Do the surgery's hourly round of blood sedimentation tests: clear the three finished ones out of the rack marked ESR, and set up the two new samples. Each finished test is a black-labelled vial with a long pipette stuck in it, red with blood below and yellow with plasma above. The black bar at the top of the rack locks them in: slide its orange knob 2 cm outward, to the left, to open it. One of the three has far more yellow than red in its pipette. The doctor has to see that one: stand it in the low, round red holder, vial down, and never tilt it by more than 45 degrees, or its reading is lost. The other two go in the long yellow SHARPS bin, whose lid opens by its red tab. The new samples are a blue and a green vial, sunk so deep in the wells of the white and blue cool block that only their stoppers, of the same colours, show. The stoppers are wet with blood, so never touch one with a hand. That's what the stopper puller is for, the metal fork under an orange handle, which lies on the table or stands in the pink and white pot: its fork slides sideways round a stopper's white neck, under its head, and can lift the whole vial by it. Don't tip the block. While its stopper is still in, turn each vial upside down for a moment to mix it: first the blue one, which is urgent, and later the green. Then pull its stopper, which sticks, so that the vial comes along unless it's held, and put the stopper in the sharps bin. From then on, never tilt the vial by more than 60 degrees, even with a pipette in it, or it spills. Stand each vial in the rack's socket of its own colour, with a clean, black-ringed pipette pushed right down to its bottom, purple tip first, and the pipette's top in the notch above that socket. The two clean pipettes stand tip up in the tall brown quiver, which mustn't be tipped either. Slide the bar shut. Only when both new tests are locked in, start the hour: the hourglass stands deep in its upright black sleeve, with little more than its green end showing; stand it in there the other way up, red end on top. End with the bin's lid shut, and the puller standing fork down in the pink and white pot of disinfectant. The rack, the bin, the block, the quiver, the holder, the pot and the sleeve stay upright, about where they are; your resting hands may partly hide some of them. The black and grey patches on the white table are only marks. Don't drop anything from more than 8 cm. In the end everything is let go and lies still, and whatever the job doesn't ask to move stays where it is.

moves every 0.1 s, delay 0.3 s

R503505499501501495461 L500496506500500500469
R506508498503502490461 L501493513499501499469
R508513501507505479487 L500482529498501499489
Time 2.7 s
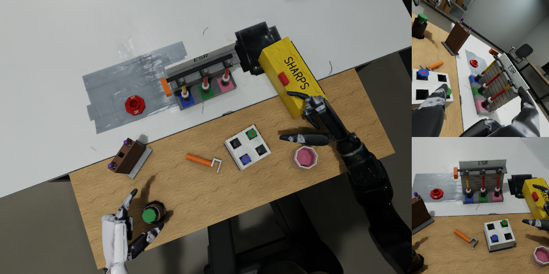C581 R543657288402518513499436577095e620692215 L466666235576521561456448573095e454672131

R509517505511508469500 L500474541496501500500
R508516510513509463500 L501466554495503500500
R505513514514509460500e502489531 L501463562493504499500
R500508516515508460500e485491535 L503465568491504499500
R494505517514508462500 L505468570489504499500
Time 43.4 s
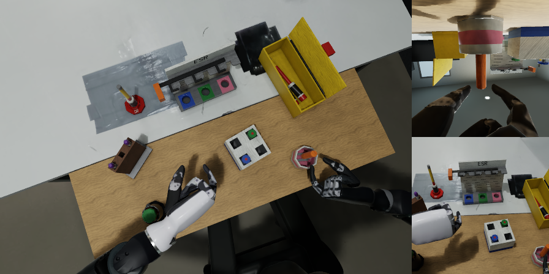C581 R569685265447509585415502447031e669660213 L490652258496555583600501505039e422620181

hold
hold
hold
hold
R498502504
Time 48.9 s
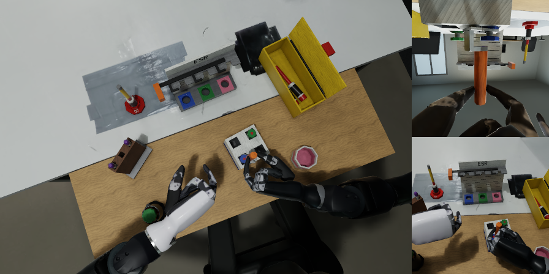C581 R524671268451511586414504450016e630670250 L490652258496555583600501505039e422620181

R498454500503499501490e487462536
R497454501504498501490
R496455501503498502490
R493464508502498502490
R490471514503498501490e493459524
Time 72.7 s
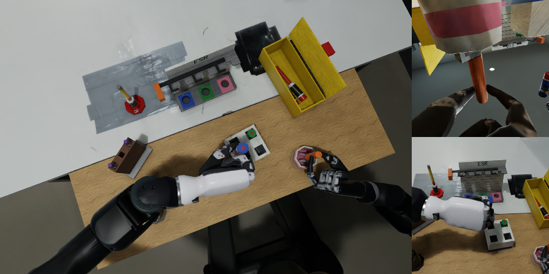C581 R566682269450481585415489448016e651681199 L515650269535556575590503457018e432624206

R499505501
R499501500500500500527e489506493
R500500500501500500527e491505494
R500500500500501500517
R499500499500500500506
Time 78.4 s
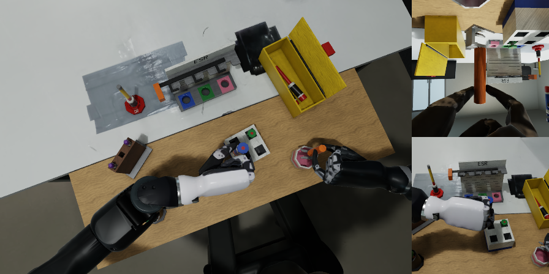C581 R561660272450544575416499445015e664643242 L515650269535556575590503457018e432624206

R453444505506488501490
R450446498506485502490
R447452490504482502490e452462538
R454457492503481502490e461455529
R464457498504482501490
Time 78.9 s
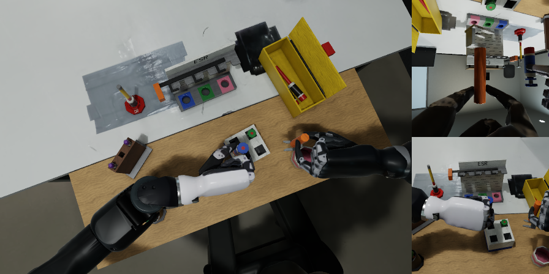C581 R541639274438542566427500431015e649627263 L515650269535556575590503457018e432624206

R474467503503490501490
R480479502503496501490
R485492496e488478505
R487499493e491478503
R493497495
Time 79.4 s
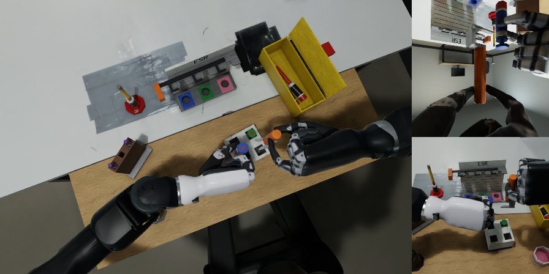C581 R526624273424540552444500417015e636613273 L515650269535556575590503457018e432624206

R497496496
R499498498
hold
hold
R498500498
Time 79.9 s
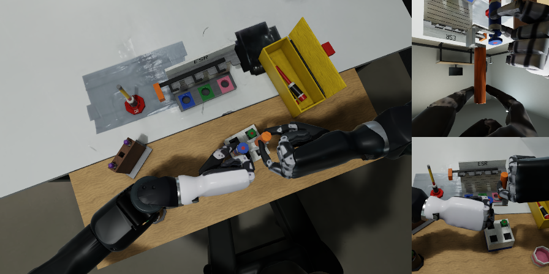C581 R523624271424540551445501416015e632607274 L515650269535556575590503457018e432624206

R497499497
R494499497
R491499496e492482501
R489500496e490477501
R489497498
R489496497502500500490
R488498496
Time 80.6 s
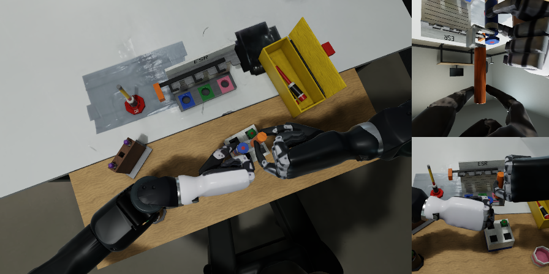C581 R520624271424541551444500417015e630604275 L515651269535556575590503457018e432624206

R489500496e489487501
R491500496e491485500
R495498497
R497497498
R499499499
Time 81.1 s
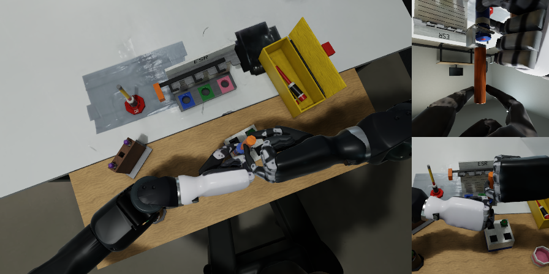C581 R516624270424540551444501417015e626600276 L515651269535556575590503457018e432624206

hold
hold
R499497499
R500495500
R500489500
R501485500
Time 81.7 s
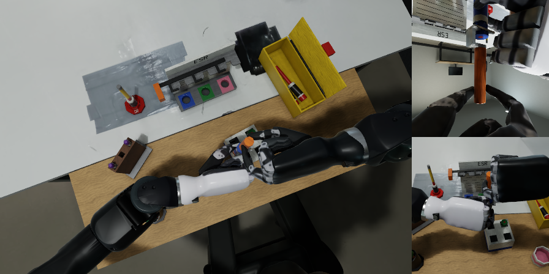C581 R515623269424540551445501417015e625597275 L515651269535556575590503457018e432624206

R502478500e503475493
R503472502e505471491
R512475510503500501490
R521483518
R522492519
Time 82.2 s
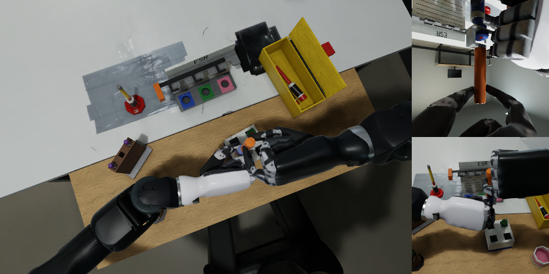C581 R515618268423541549446500416015e627592274 L516650269535555576590502456018e432624206

R518495517501503500490e517490490
R511498510e510491493
R505497506
R501496502
R501498501
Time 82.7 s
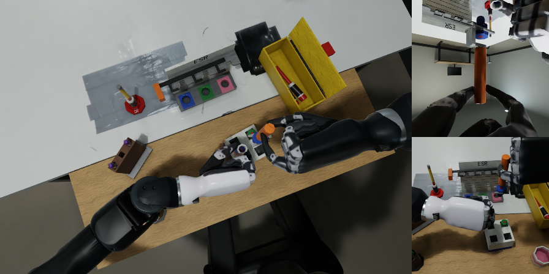C581 R523614274424541550446501416015e632587270 L516650269535555576590503456018e432624206

R501499502
R501499502
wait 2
R500505505 L498503503501499500490
R499510509 L496507507501497500490
R511515521499501500490 L488515516500491499490
R523520531499503500490 L483521522500486499490
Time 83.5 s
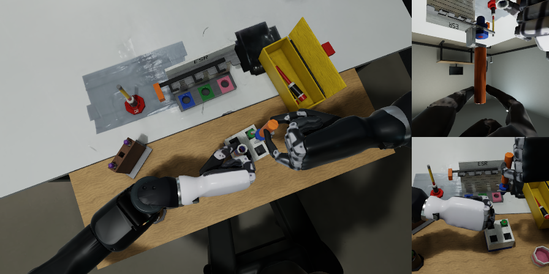C581 R523613275423539551445502416015e634586269 L515650270535555576590503457018e432625206

R534523535500514499490e526504488 L480525526500479499490
R538524532500524499490e530501484 L481525526500473498490
R538521523501526499490 L482525525500470498490
R535519518502526500490 L485526523500469497490
R534523517501527500490 L486526523500467497490
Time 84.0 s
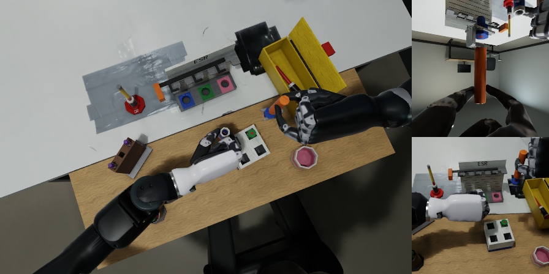C581 R533620289433538564432503427015e640589267 L504659283506554584599504490018e434632206

R532526515501527500490 L487527524500467497490
R529530513500526500490 L489526525501468497490
R526535511499524500490e497534510 L488527526501468497490
R524543511499522500490e494545513 L489528528500470497490
R523550511498521501490 L488529530500472497490
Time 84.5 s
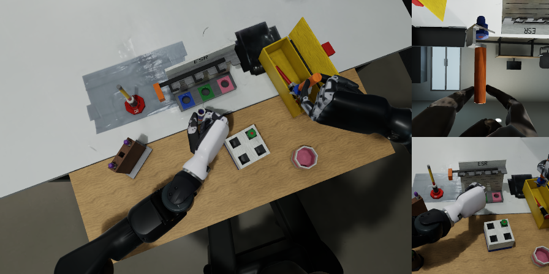C581 R551627302473531591404503471015e646595265 L492671296456552573586502551018e444647211

R523558512496519500490 L489526528500480498490e543525516
R520559512497516499490 L491525525500486498490e536519511
R516561510496511496490e497555500 L494522516500492498490
R510561507495506494490e499555496 L499516508500497499490
R504558503495504492490 L502511503
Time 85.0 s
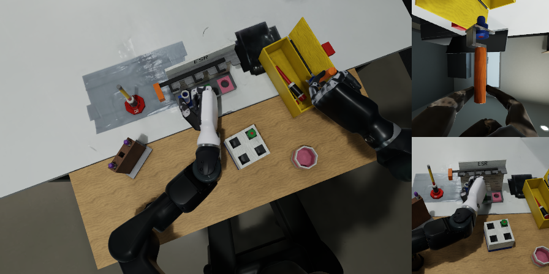C581 R563645310507527596400501507015e644612269 L482684309430553548556500583018e461659219

R499555500495502490490 L502507501
R490545500493500487490 L504503500
R486538502491499484490e478519506 L504501500
R481526507485498480490e470500513 L504499501e504506497
R478518512478499479490 L504499501e505507497
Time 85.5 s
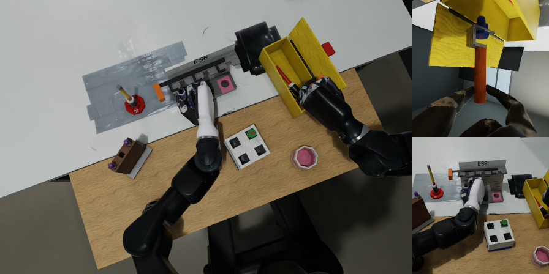C581 R566669313519532593402517514015e638626270 L481689311428554545553500585018e467663220

R473503519479498478490 L504502500
R471501521478497476490 L503501500
R474500517482497480490
R477498515488498485490e445466510
R484497508495498492490e465475505
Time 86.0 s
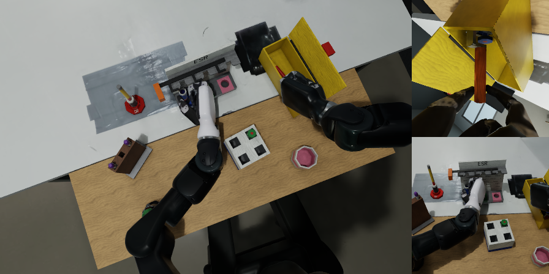C581 R560681318535555576417556498015e623621277 L482689311429554545554499584018e467664220

R489490506501498497490
R494494501
R498499499
R499501498
R499501498
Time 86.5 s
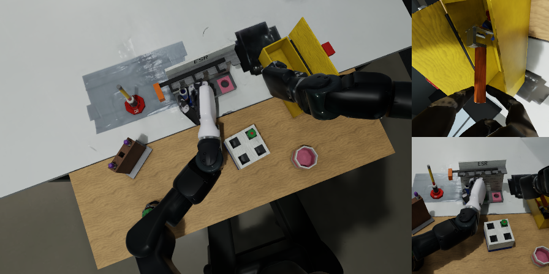C581 R555680322542558570425565490015e608612280 L482689312429554546554499584018e468664219

R499501498
hold
hold
hold
hold
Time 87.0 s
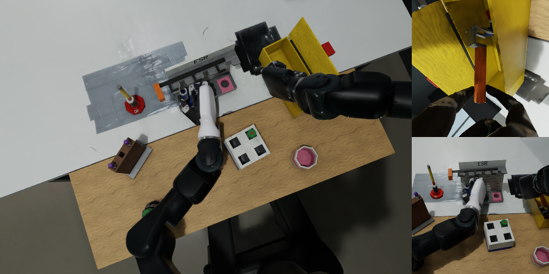C581 R555680322542558570425566489015e608611280 L482689312429554546554499584018e468664219

R500498499 L500502499499500499490
R500495498 L501505497
R501488498 L503507497
R502482498e499471498 L504509498
R503478499e499465498 L504509500
R502472503503500500490 L501509500
R500476503503500501490 L499508500
R501485501 L499508501
